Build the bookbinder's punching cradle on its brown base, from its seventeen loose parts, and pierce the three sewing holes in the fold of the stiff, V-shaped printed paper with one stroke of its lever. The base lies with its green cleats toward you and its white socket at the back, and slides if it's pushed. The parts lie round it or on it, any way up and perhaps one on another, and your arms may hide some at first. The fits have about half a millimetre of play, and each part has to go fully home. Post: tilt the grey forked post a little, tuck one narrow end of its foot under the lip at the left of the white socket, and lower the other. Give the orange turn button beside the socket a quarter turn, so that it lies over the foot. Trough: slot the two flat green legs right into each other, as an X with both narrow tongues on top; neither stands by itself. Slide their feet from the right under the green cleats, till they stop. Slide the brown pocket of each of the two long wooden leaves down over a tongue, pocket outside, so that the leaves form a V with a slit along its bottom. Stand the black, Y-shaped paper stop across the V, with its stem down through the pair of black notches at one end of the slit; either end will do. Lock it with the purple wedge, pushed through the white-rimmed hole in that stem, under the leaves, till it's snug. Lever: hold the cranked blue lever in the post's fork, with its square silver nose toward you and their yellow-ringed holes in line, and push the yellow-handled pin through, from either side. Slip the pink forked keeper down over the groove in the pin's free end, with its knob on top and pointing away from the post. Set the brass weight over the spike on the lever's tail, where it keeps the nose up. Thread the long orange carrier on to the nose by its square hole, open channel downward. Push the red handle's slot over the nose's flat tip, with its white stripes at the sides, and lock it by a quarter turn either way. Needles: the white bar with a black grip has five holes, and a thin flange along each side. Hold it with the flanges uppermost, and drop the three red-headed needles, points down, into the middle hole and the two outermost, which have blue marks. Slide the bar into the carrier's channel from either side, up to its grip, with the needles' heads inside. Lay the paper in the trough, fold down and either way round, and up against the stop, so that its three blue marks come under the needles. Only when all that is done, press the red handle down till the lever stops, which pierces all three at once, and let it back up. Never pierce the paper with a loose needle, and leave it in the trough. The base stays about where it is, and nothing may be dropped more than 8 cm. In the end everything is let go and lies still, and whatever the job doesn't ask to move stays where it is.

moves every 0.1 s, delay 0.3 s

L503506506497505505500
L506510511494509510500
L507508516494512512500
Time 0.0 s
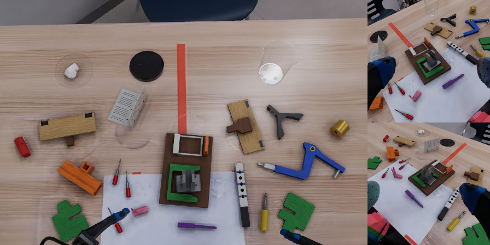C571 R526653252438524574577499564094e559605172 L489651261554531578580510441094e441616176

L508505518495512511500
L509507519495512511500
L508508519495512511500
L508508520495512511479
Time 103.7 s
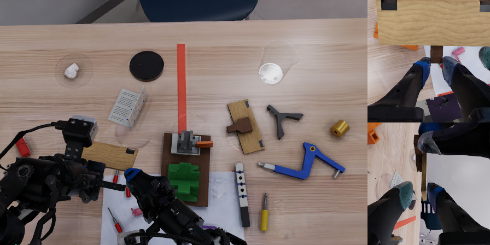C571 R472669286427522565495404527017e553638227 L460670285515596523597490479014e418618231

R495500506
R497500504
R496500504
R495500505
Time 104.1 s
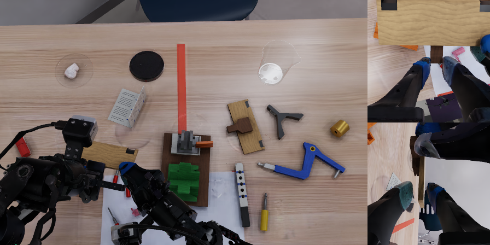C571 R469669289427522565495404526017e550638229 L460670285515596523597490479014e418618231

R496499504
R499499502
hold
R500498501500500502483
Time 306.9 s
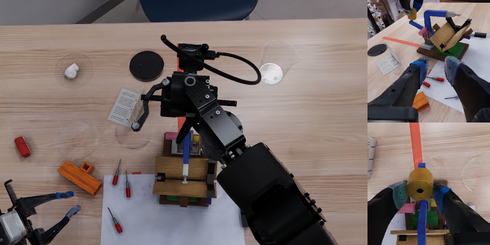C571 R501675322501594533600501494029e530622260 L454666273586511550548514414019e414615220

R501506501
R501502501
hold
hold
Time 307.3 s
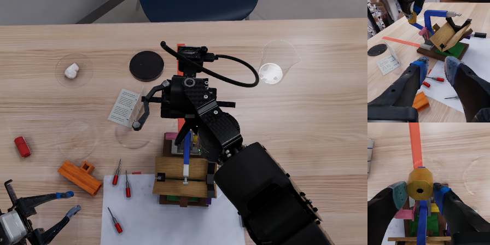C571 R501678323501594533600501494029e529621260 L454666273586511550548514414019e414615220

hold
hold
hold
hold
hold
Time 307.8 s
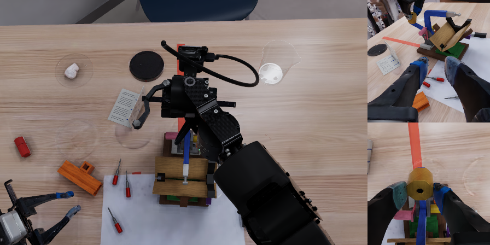C571 R501679323501594533600501494029e529621261 L454666273586511550548514414019e414615220

R500500500501500500514
R500500500501500500509
R500500499500500500506
R502502499
R502502499
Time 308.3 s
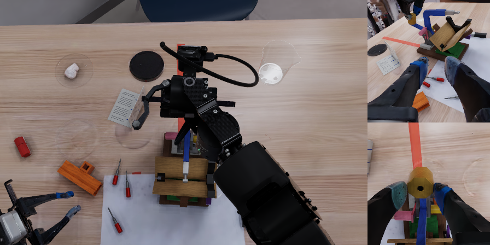C571 R501678323501594534600501494034e529621261 L454666273586511550548514414019e414615220

R502502498
hold
hold
hold
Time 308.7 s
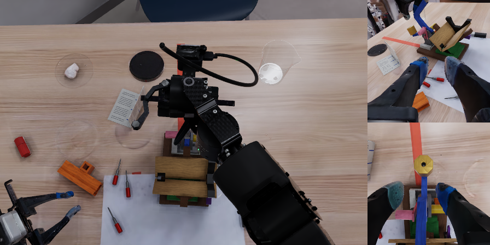C571 R500678323501594535600501495038e531621260 L454666273586511550548514414019e413614219

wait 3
R502490495 L498504502494495500500
R503479489499500499500 L496507505489489500500
R504469489503497500500 L496507504487488500500
R505465490507494503500 L497506502488490500500
R506470491507494503500 L498504501490492500500
R507470491507494503500 L497503501491493500500
R507467490508492504500 L497504502492492500500
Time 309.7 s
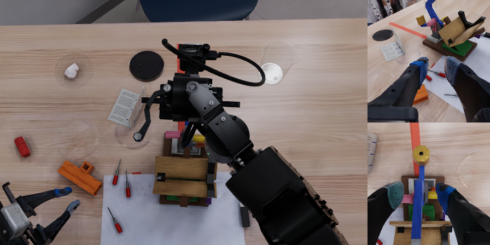C571 R502669319500594535600501497038e536623259 L453668276578518560561502420019e413613218

R510465490510492504500e521507488 L496504503492491500500
R506478493506495502500e508507490 L499502501494495500500
R506479491507494504500 L498503502493494500500
R511475488510490505500 L496505505490490499500
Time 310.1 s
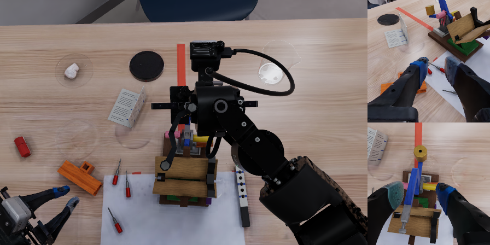C571 R506657315492589544600505507038e547625257 L451669277570526566570492429019e411610216

R511478491508492504500 L498503503492492499500
R511482490509492504500 L498503503491492500500
R512482485512489505500 L495505505488488500500
R518483483514488506500 L496505505487487500500
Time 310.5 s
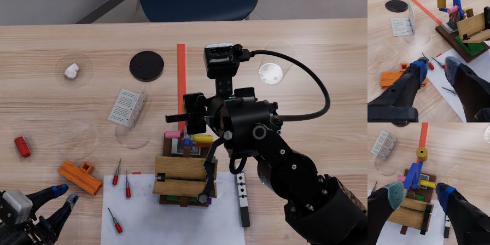C571 R510648311483584552598509518038e555628251 L450671279563533570577484438019e411609215

R517484482514488506500 L497506504486488499500
R518487482513488505500 L497505505486487499512
R517489481513488505500 L496504507487487500512
R518492482513488506500 L497503508488488499516
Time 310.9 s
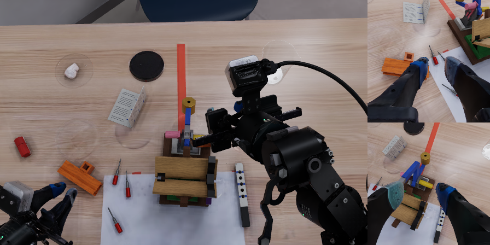C571 R516641305466571562592512537038e567629238 L448674281549547573587473459019e410606215

R518494481512488505500 L496503508488487499510
R519497482512489505500 L497503509488487499512
R518498481512489505500 L499503509488487499507e504510496
R520502481511489505500 L499503510488487499500e506514495
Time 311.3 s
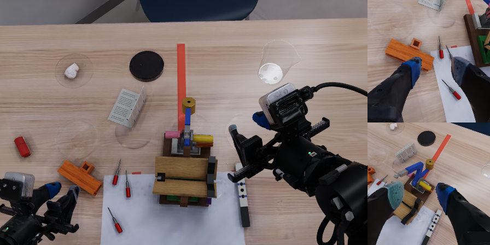C571 R522637298448555565582511556038e577624221 L446677283535562571593466484039e409606215

R522505482511489505500 L500503508488486497500
R523508483511489505500 L500507504486486497500
R523510483511490505500 L500505507487486498500
R522514484511491506500e506486492 L499503511488485498500
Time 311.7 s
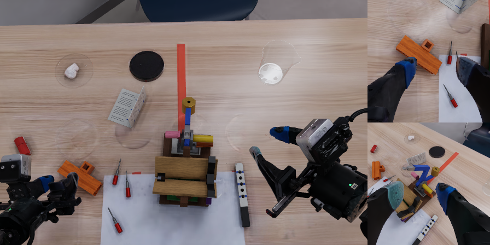C571 R527635291433539564571506570038e582617208 L443678287524572565594465505046e411609215

R521517483511490506500e518474504 L499505509488486498500
R520528482509489503500 L498503511489487498500
R518534484508490504500 L498502511490488498500e515520510
R515528490506494504500e501507516 L500500511494490498500e514518507
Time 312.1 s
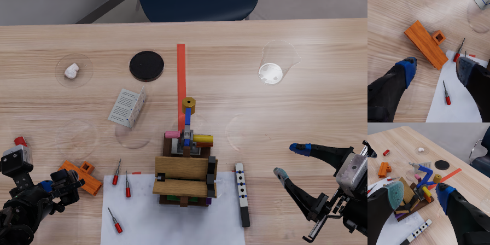C571 R536638283419519556556495582038e583614203 L441683288512586550589469533046e415616216

R514527493506494504500 L502501509494490498500
R514527492508493503500 L501504506492491499500
R514528494508495503500 L499502508493492499500
R509518497505497502500e498508518 L500501506496495499500e521520502
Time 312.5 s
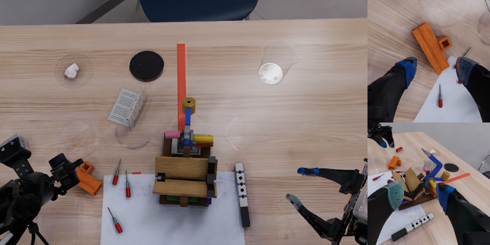C571 R540648277412510547546490588038e586612207 L440684290507591541583472548046e419621219

R505507502e503499513 L499502507493491499500e544537502
R503500502 L503506506489486496500
R502499503 L513511503486484492500
R501499502 L511508508487485494500e543515530
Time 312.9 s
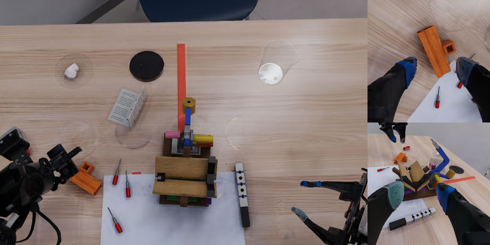C571 R544657274409504541540484591038e584617214 L437684293500594533579480558046e424627223

R501499502 L507504512488484495500
R501499502e505494506 L508504512488485495500
R501499502e505493507 L507504511493491496500
L508504510497495496500
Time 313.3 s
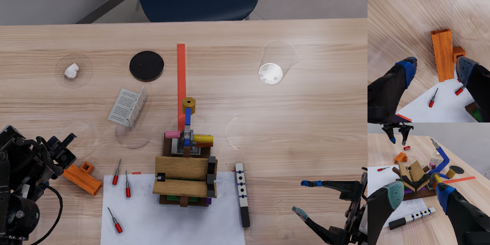C571 R544657274409504540539484591038e585616215 L435688292497599513565492576046e440636230

L504506506498497498500e514498513
L502507503497497499500e515498512
L506506504498497498500
L506504504499498498500
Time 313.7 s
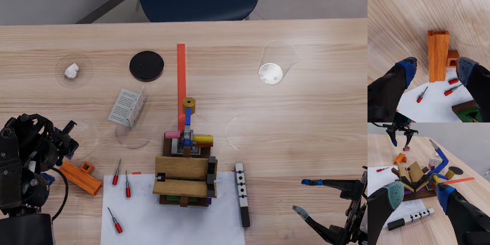C571 R544657274409503541540483590038e586615217 L435691294499600502555499583046e447635239

L502501503
Re503495504 L501500502
Re503496504
hold
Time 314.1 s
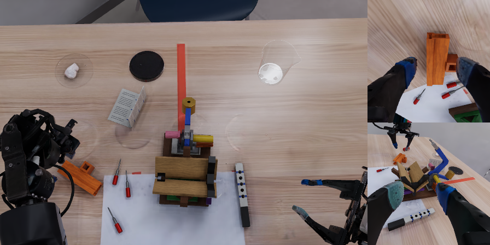C571 R544657274409503541540484590038e586615217 L436693295501600499552500585046e450634243

hold
hold
hold
hold
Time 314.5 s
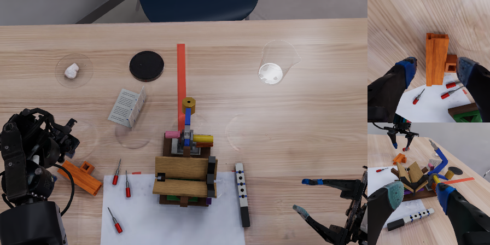C571 R544657274409503541540484590038e586614218 L436693295501600500552500585046e450634243

hold
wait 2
L499509501
L498515501
L500516500
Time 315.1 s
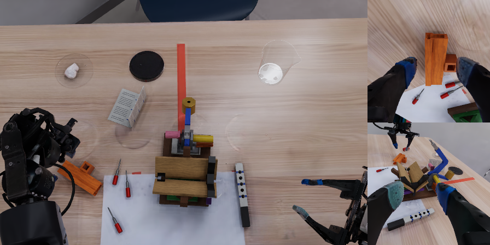C571 R544657274409503541540483590038e586614218 L436693296501600500552500585046e451634243

L501510501
L501507501
L501507502501501499500
L501508501e507498506
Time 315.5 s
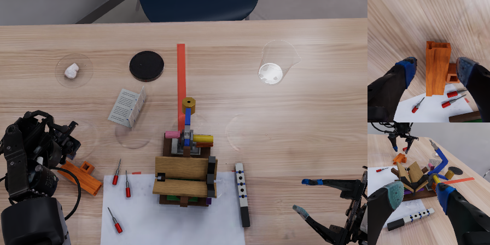C571 R544657274409503541540483590038e586614218 L435698296500600499552501585046e451633245

L501508500e507497507
L504505501
L503505501
L500506501
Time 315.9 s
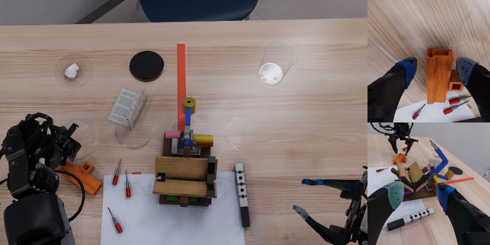C571 R544657274409503541540483590038e586614218 L434701296500600500553500585046e452633246

L501505500
hold
hold
L499501499499500500473
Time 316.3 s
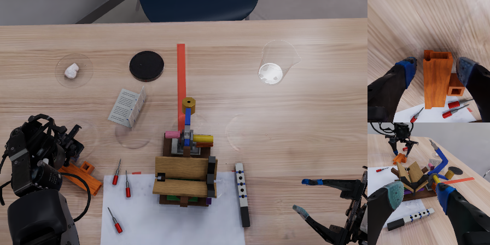C571 R544657274409503541540483590038e586614218 L435703296501600500553499585046e453632248

L499501499499500500473
L500501500500500500485
L500500500500500500491
L500500500500500500491
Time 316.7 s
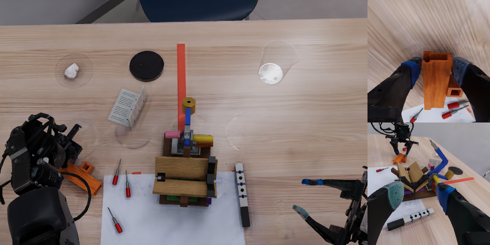C571 R544657274409503541540483590038e586614218 L435703296501600500553500585033e453631248

L500500500500500500490
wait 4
R490503497503505494500 L501488499
R481505494507510489500 L501476498
R474502488507509490500 L510472498505501499490
R475501489506508490500 L521474496509502496490
R481499492505505493500 L522483493507503495490
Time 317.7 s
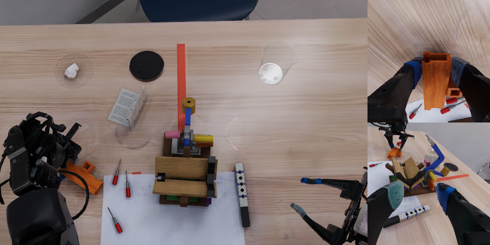C571 R543658275412508547544477587038e587612216 L436700296503600500552499585030e453632247

R481499492505505494500 L524486492507503495490
R481501493506507491500 L528483493510503493490e520509478
R481501492505506493500 L527485494509503493490e519507480
R480500492505506494508 L528487492509501493490
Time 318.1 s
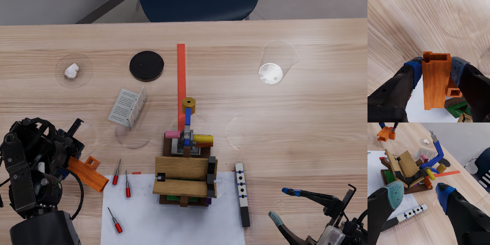C571 R535659272419515557549462579038e588609210 L442690296508599510554487583030e457637239

R479501493506508492508 L531485493510502492490
R480500492505506494505 L527487493508502493490
R479500492505507493500 L527488493509502493490e505504476
R479501493506509491500 L531486494512502492490e504503472
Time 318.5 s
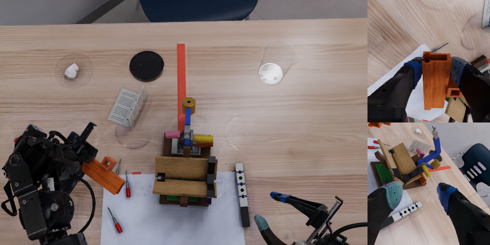C571 R530661270429521567550448569043e587609207 L453683295517595524556470578030e463639231

R480498493505506495500 L523491492508502495490
R482499494505507494500 L522493491507502495490
R481500495507509491500e475517477 L531489493510503493490
R481499494505507495500e475515477 L528491494508503493490e501500478
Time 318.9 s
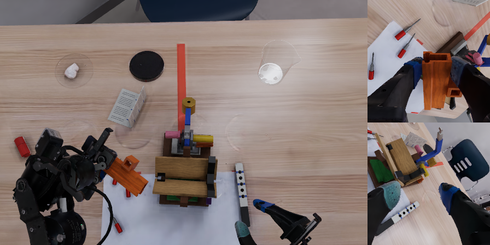C571 R522662268439523575549436560045e583613202 L464677294529588538554453570030e466641223

R483501494505508494500 L529493492508503493490e500499477
R483502495507510489500 L528493492511503494490
R484503494504507493500 L523495492508502495490
R486505500502505496500e472509485 L526496491507502494490
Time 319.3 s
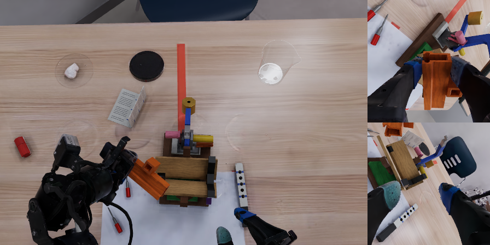C571 R516662266449523583546425548045e575618195 L475672293539579548551438560030e469640216

R489505506502505495500e471510488 L527495493509502493490e496497480
R489505505501505496500 L526497492507503494490
R496504502500502498500 L518501492505503496490
R498503500 L516500494505502496490
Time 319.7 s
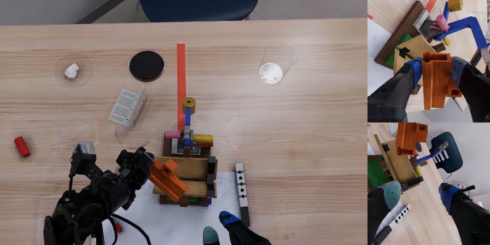C571 R509663266460521589541417538045e566623189 L487668292548565559545424547030e470639208

L517500495504502496490e491499491
L514501495503501497490e488500492
Re492499494 L508503495502502500490
Re491499493 L503502494
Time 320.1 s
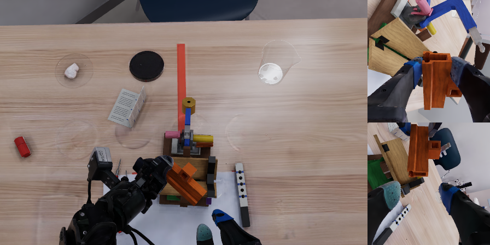C571 R508664266462521590540416537045e561624188 L494666291553556564540417539030e470638203

L501498494501501499490
L500497495e481500495
L497498495e476500496
L494501493499502503490
